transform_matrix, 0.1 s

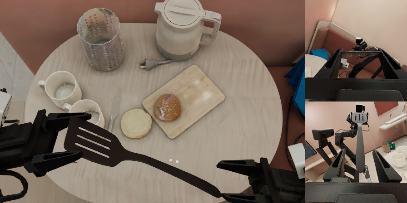R 149 -120 403, 11 97 23, 88 1 -47, 57. L 201 122 496, 15 -96 25, -87 -1 49, 74. Camera 73 9 1004, 34 0 -94, 1 -100 0
right matrix: 0.461 0.880 0.111 0.149 -0.251 0.010 0.968 -0.120 0.851 -0.474 0.226 0.403; gripper: 0.057
left matrix: 0.471 -0.869 0.149 0.201 0.288 -0.008 -0.958 0.122 0.834 0.494 0.246 0.496; gripper: 0.074

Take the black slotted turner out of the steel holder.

right matrix: 0.462 0.880 0.112 0.148 -0.251 0.009 0.968 -0.120 0.850 -0.476 0.225 0.403; gripper: 0.055
left matrix: 0.465 -0.873 0.146 0.200 0.291 -0.005 -0.957 0.122 0.836 0.487 0.252 0.496; gripper: 0.034
